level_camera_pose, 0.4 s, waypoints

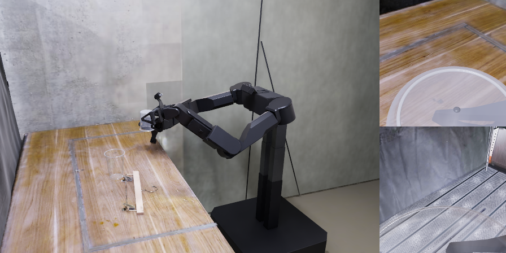R -224 611 1696, -42 -27 -87, 90 -1 -44, 70. L -214 564 1700, -92 27 29, 30 0 95, 99. Base. Camera 790, 0 34 94, 100 0 0
R444653674458473413590499456070 L446641675408527529530500595099 B500500500

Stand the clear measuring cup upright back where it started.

R444653674458473414590499456030 L463636669408527529530500595100
